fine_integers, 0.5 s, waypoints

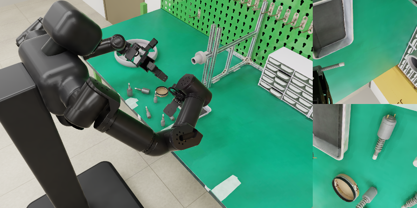R 522 -63 134, 33 56 -76, -37 82 44, 21. L 524 64 162, 39 -84 -39, -43 -54 73, 11. Camera -158 -785 1059, 42 57 -71, 81 -59 0
52190,-6346,13403,-3826,25648,7422,2053,52425,6355,16195,20253,-2306,7057,1146

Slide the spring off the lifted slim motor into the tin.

56182,-3926,9906,-896,27114,6040,0,51109,12123,11163,25224,-4382,6594,0
